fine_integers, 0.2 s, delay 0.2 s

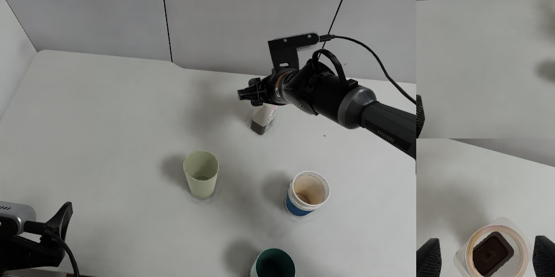R 459 -48 156, 60 16 -79, 28 -96 2, 61. L 113 299 276, 85 0 -53, -2 -100 -3, 100. Camera -9 36 717, 50 5 -86, 11 -99 0
45899,-4758,15603,-28674,-4175,-9964,6129,11262,29927,27647,-27311,519,-15228,9980

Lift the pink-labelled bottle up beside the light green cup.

46208,-5084,15776,-28687,-4003,-10028,6042,11263,29925,27648,-27312,519,-15229,9980
